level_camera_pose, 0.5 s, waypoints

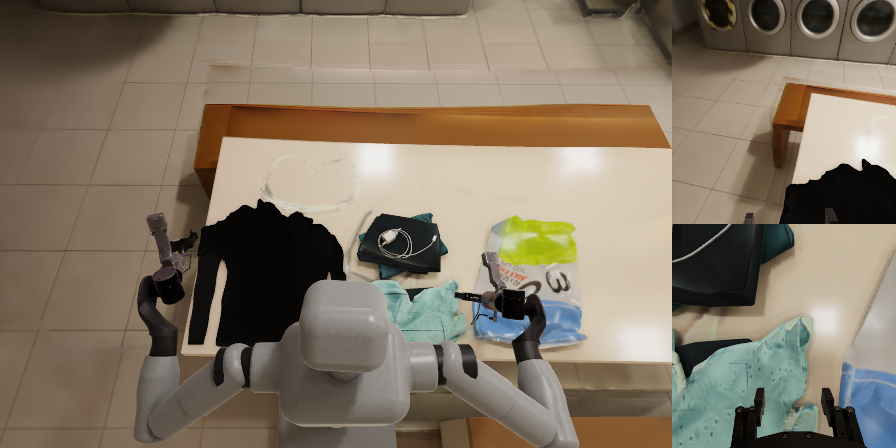R 453 1298 431, -18 90 40, 98 19 1, 55. L -471 1115 554, -23 52 82, 96 0 27, 71. Camera 1406, 1 88 47, 100 -1 0
R613825358482590540598519501055 L382779389477552582596500527071

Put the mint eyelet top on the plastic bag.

R614841359484591538599517501058
